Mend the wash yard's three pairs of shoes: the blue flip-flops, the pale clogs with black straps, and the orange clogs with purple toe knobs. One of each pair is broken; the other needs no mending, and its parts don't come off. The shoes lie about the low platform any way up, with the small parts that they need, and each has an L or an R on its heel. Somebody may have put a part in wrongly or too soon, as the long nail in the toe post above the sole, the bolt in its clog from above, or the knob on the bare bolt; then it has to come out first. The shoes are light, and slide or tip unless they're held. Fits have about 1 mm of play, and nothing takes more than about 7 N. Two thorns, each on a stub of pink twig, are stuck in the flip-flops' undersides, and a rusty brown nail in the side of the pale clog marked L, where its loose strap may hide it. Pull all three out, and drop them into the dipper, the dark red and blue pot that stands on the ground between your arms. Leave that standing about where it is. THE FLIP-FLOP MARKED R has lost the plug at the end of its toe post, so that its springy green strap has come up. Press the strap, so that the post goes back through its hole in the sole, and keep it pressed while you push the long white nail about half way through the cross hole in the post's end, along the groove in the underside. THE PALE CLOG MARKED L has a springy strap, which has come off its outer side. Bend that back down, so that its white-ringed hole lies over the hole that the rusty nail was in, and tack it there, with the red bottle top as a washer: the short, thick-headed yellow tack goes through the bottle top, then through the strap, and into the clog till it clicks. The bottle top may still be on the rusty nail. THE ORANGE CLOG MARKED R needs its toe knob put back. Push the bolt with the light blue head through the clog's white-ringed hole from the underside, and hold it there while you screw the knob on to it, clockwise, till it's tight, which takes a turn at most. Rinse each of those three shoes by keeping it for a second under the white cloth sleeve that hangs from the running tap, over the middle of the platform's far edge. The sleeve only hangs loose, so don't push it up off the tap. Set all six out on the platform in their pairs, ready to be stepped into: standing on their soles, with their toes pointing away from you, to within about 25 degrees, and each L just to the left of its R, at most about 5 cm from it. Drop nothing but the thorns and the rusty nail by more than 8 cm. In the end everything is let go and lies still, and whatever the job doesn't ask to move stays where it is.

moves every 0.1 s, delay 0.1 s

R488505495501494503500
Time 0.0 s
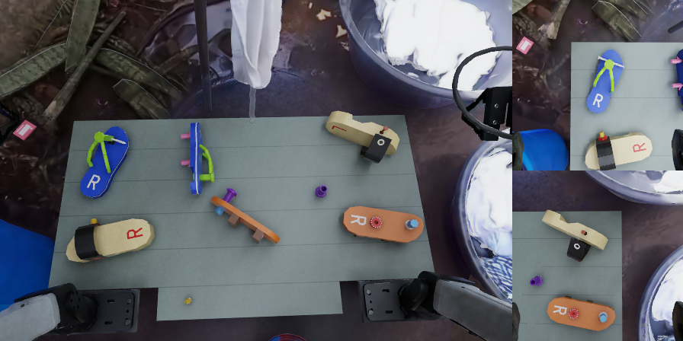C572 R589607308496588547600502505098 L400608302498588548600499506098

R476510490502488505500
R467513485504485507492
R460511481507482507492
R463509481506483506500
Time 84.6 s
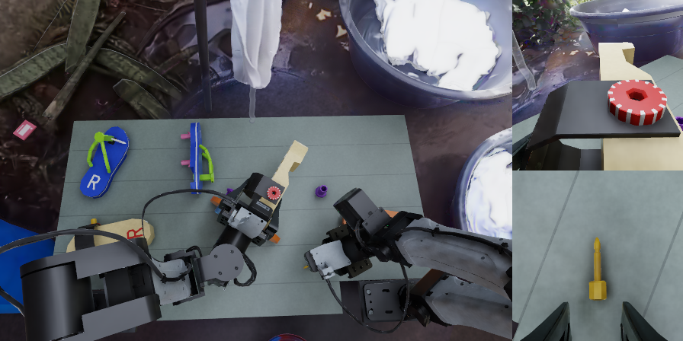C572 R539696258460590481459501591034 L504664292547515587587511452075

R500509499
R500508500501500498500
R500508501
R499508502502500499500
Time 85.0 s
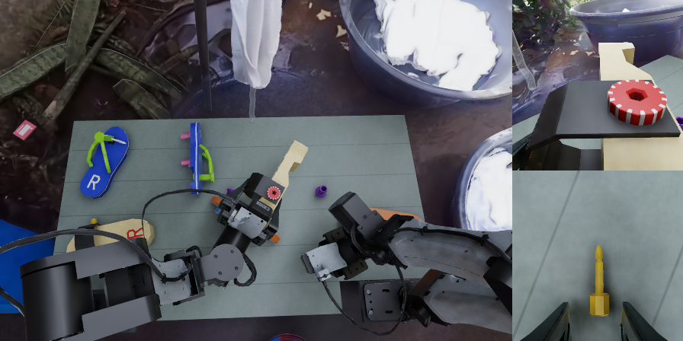C572 R538699257461590481459501591034 L504664292547515587587511452075

R499506503
R501503502
R502502502
R502501503
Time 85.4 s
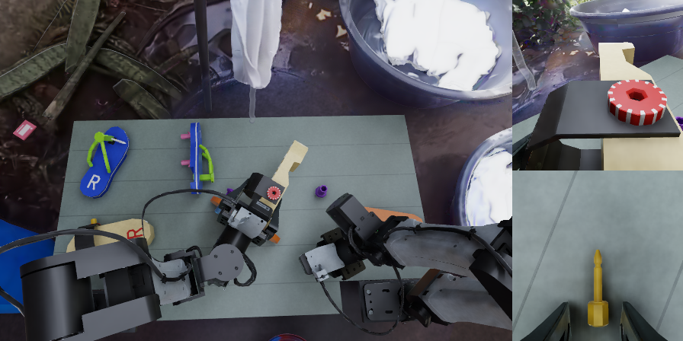C572 R538700257460590481459501591034 L504664292547515587587511452075

R502501503
R502501503
R501501503
R501501503
R501501503
R501501503
R501501502
R501500502
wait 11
R500500502501500500466
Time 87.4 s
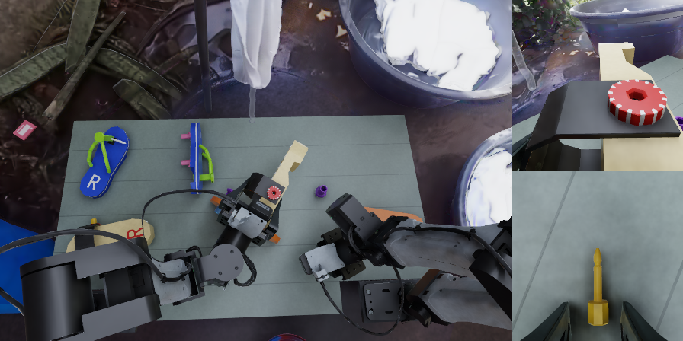C572 R538700257461590481459501591034 L504664292547515587587511452075

R500500501501500500466
R499497501500499501489
R498497499499499502490
R497497500500499502490
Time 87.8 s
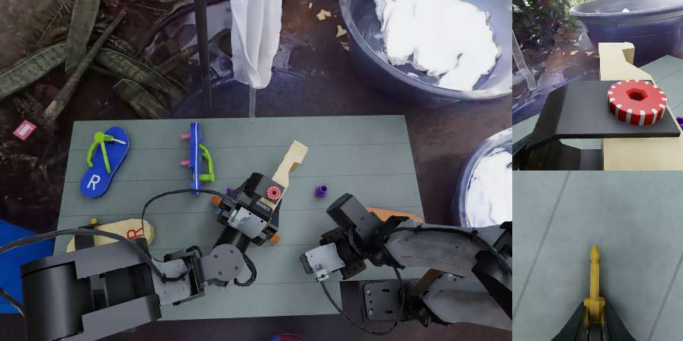C572 R539700258462591483459500591011 L504664292547515587587511452075

R497497500
R497497500
R497497499
R496497499
R496497499
R497497498
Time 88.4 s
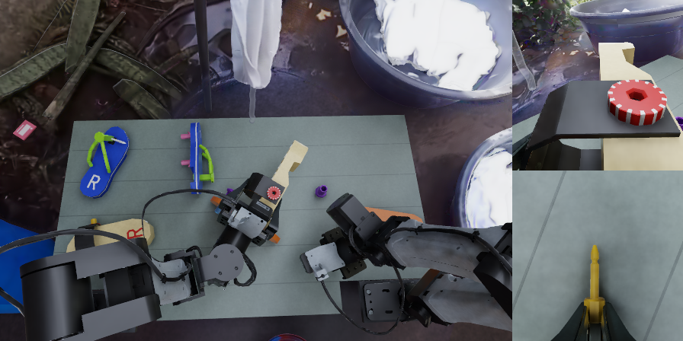C572 R539700258463591484459499591011 L504664292547515587587511452075

R497497499
R497498498
R497498498
R497498498
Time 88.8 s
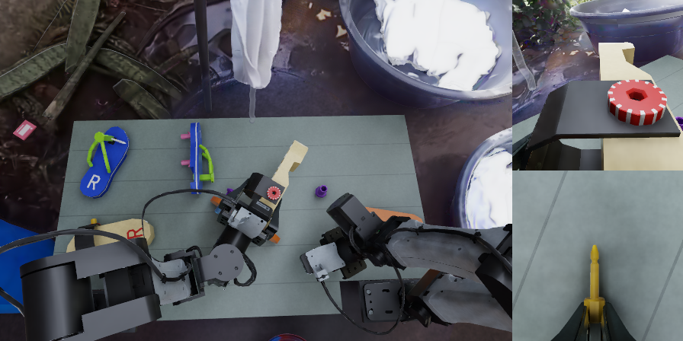C572 R539700258462591484458499591011 L504664292547515587587511452075

R497499498
R498499499
hold
hold
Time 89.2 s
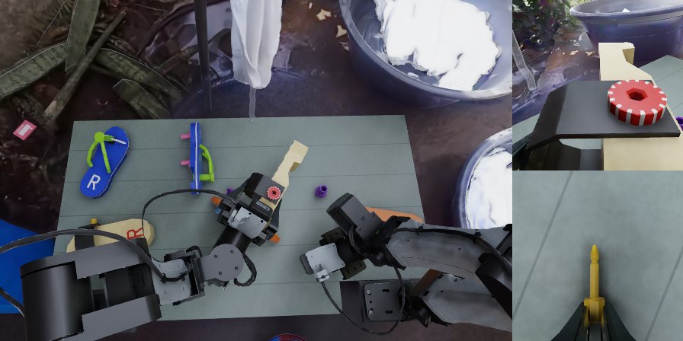C572 R538700258461590483458499591011 L504664292547515587587511452075

hold
hold
R496490504500502501490
R492480508500503503490
R489468512499506503490
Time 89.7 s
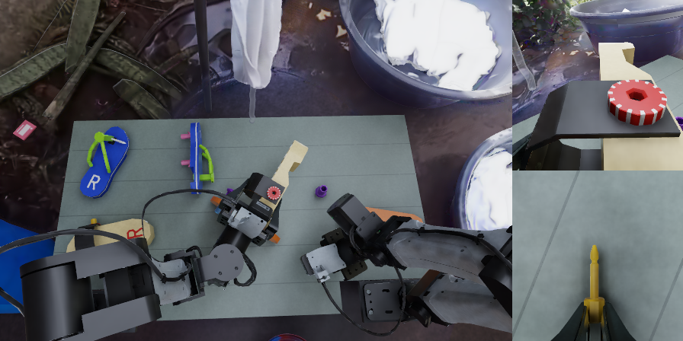C572 R539698257462590481458502591011 L504664292547515587587511452075

R489463514497510502490
R492466515492515499490
R493470515489518496490
R493473515487519494490
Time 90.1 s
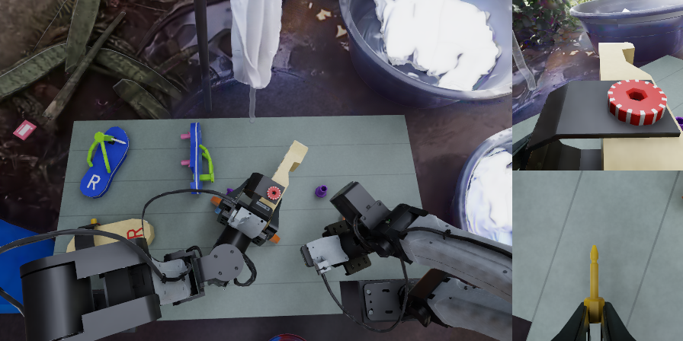C572 R537686260462590478468510594011 L504664292547515587587511452075

R493474516486520494490
R492475516485521494490
R492476516485522494490
R491476516485522493490
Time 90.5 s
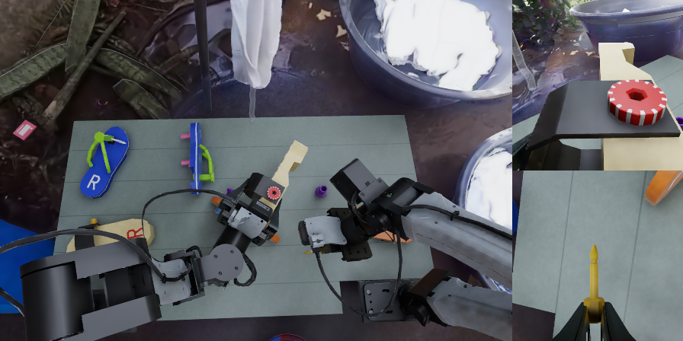C572 R536677263463589471487526596011 L504664292547515587587511452075

R491477516484522493490
R491478515484522493490
R492478515484522493490
R491479515484522493490
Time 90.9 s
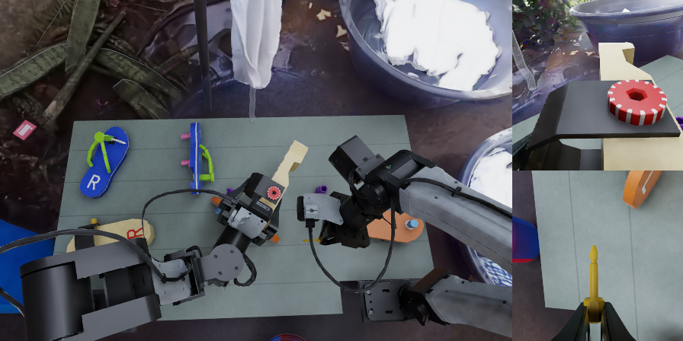C572 R534668267464586464509541591011 L504664292547515587587511452075

R491479515484522493490
R491481514484522492490
R491481514484522492490
R490482514483522492490
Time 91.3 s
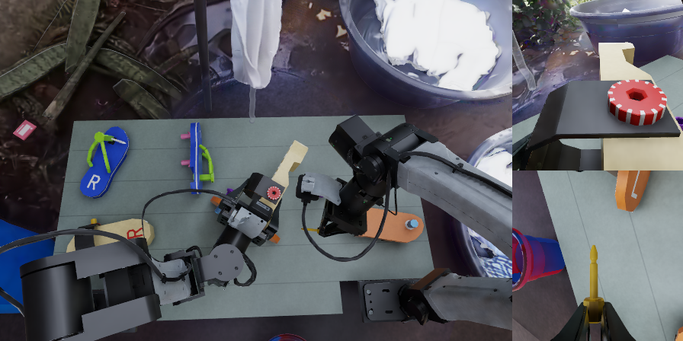C572 R532661270462583458529554579011 L504664292547515587587511452075

R490482515483522492490
R490483514483522492490
R490484514483523492490
R490485513483523492490
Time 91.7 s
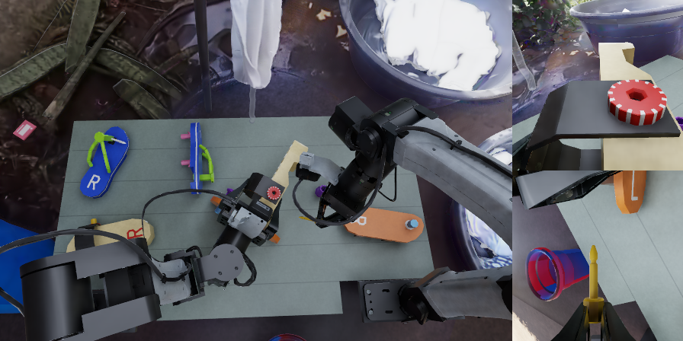C572 R529654273459578452548563561011 L504664292547515587587511452075

R490486514483522492490
R490486513482522492490
R490487513482522492490
R490488513482522491490
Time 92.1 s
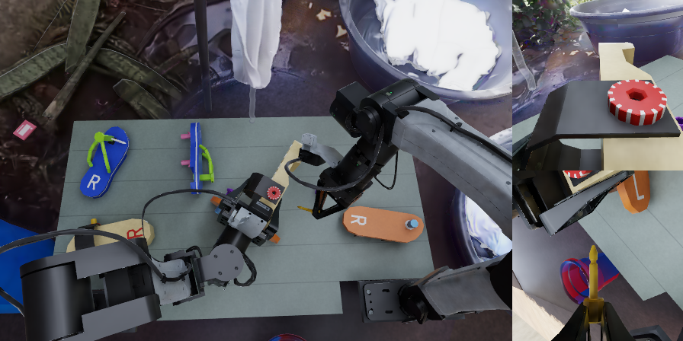C572 R527648276455573449564567539011 L504664292547515587587511452075

R490488513482522491490
R489489513481522491490
R489489512481522491490
R489490512481522491490
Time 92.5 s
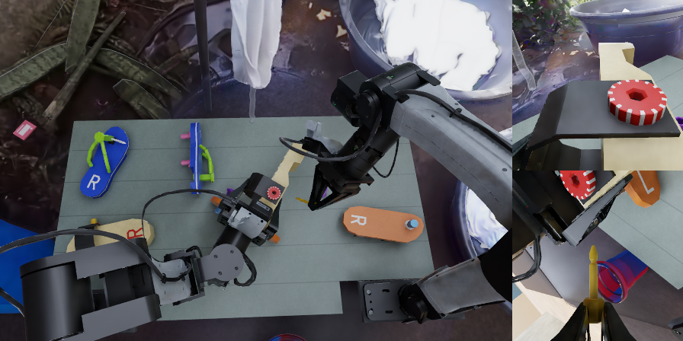C572 R524643279450568446574566514011 L504664292547515587587511452075

R490491512481522491490
R490492512480522491490
R490493512480522490490
R489494512480522490490
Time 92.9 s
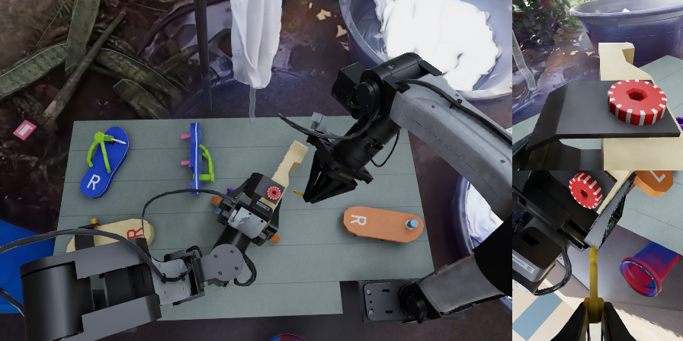C572 R521639281444563446579560488011 L504664292547515587587511452075

R489494512480522491490
R489493512480522491490
R489493512481522491490
R489494508481522491490
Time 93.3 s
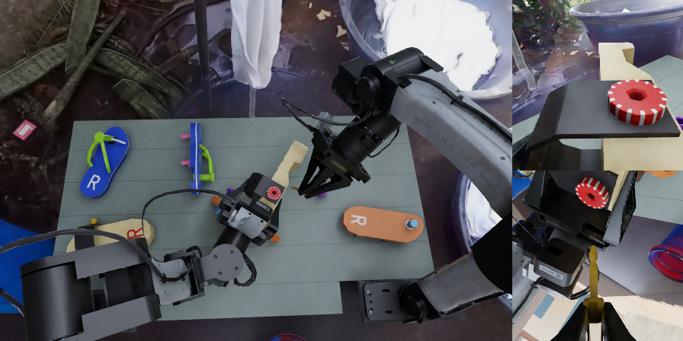C572 R518636283438558448578550462011 L504664292547515587587511452075

R490495504480521490490
R490496499479520489490
R490498496478519489490
R491498496479520489490
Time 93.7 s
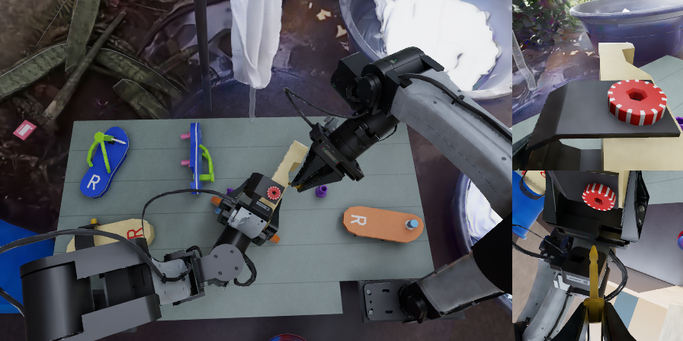C572 R515635285432555451572535440011 L504664292547515587587511452075

R490498496479520489490
R490498497479520489490
R490500497479520489490
R491505497482517490490
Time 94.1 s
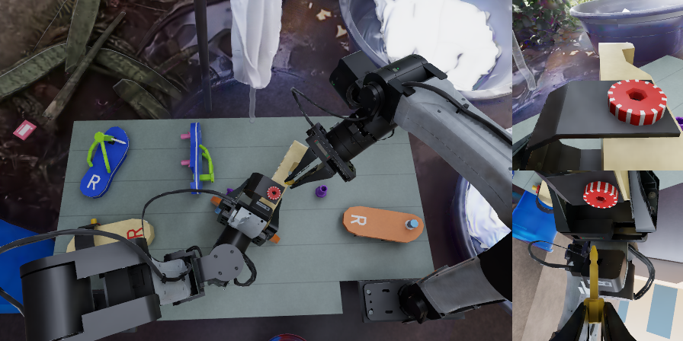C572 R512635287427553457560519423011 L504664292547515587587511452075

R493509496485514492490
R495508495488509494490
R497508495491506496490
R497508496495503498490
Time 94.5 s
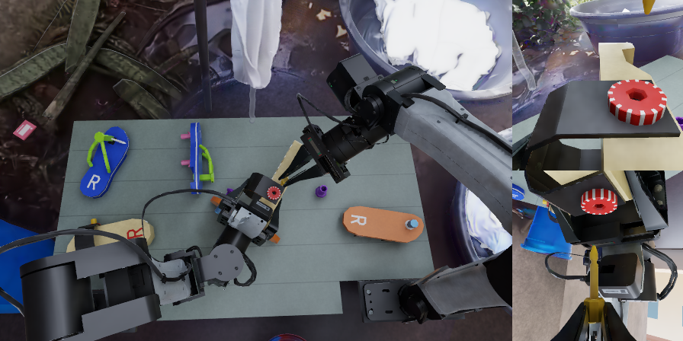C572 R510637288425553460551508415011 L504664292547515587587511452075

R497510497497501498490
R497510497499501499490
R496511498
R498510496
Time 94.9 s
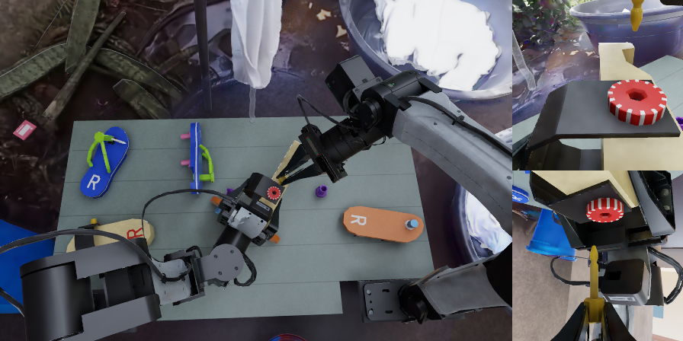C572 R509639289424553461550509414011 L504664292547515587587511452075

R498506495
R499506495
R499506495
R499506495
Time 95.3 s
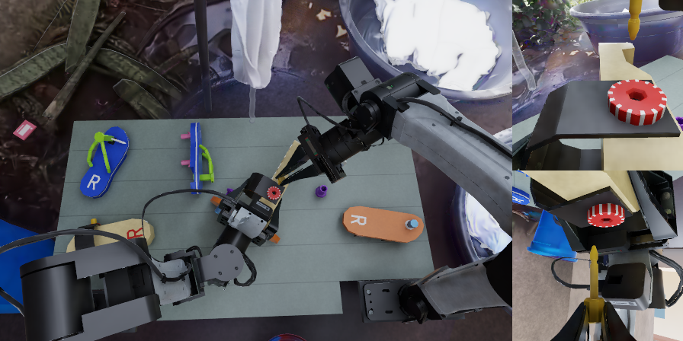C572 R509639289424553461550508414011 L504664292547515587587511452075

R499505495
R499504496
R499503498
hold
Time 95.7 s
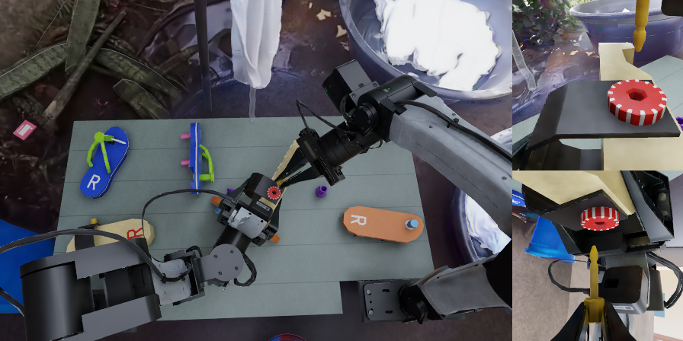C572 R509640287425553460550507414011 L504664292547515587587511452075

hold
hold
hold
R499503499
R499505497500500501490
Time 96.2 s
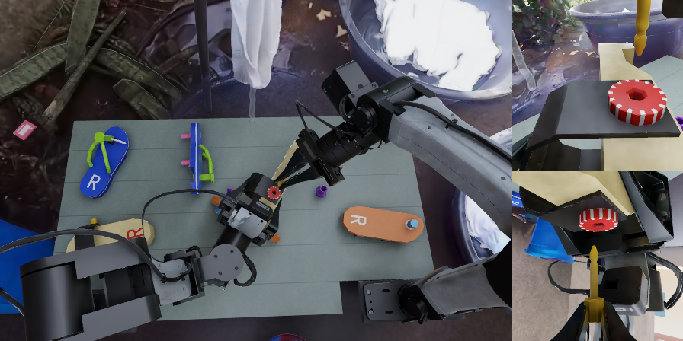C572 R509641287425553460550507414011 L504664292547515587587511452075

R499505497
R499504497
R498503498
R499502498500500501490
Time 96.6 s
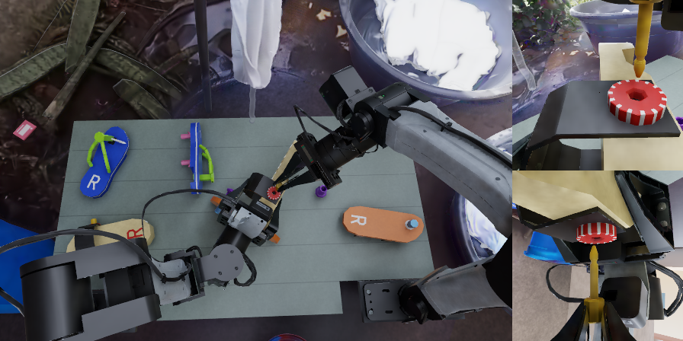C572 R508643287425553460550507414011 L504664292547515587587511452075

hold
R500498499
R500497499
R500497499
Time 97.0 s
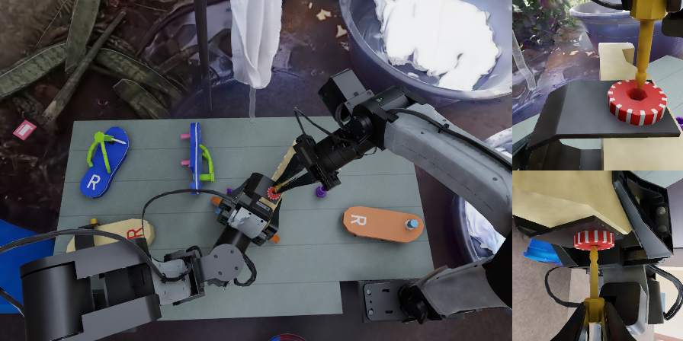C572 R508644286425553460550506414011 L504664292547515587587511452075

R500497499
R499497500
R499498500
hold
hold
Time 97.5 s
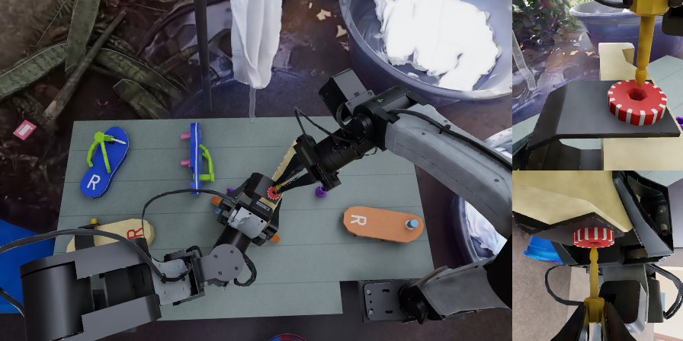C572 R508644286424552460550507414011 L504664292547515587587511452075

hold
R500502500
R500504500
R500506499
R500506499500500500490
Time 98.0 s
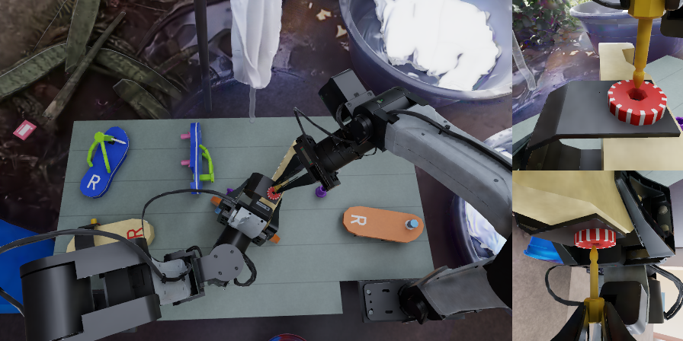C572 R508644286424552461550508414011 L504664292547515587587511452075

R500504499
R500503500
hold
hold
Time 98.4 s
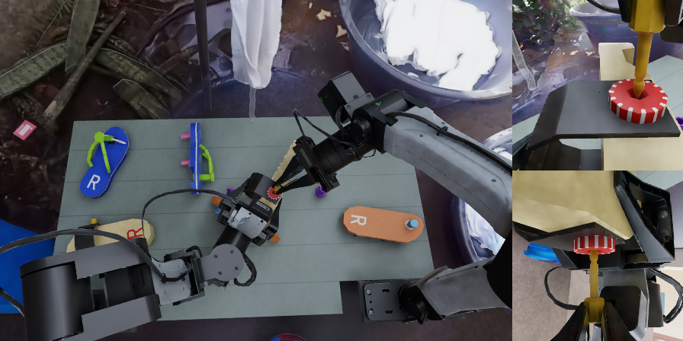C572 R508645286424552461550508414011 L504664292547515587587511452075

R500502500
R500503501
R500503501
R501502501500500500490
R500502501
R500502501
R500502501
R501502500
R500502500
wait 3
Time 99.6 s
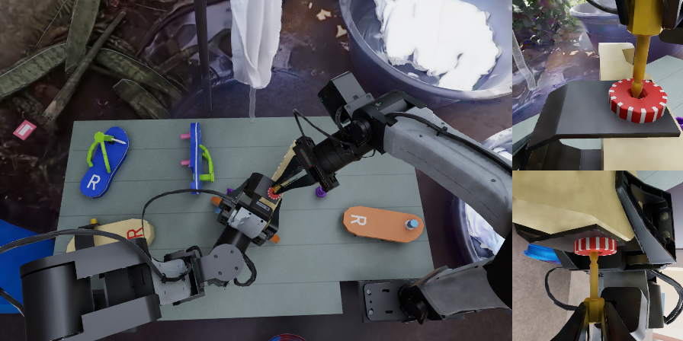C572 R508645286424552461550508414011 L504664292547515587587511452075

hold
R500502501500500499490
R501502501
R501502501 L499501500
R501502502501500499490
R500502502
R500502502
R500502502
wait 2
L499502500
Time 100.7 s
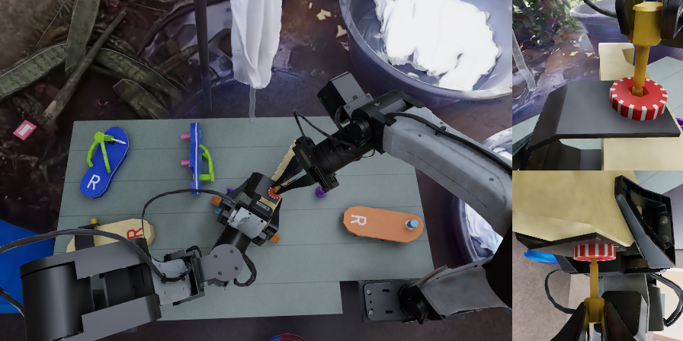C572 R508646286424552461550508414011 L504663292547514587587511452075

L499502500
L499502500
L499502500
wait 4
R499500501500500502490
R500502501
R500504500498500501490
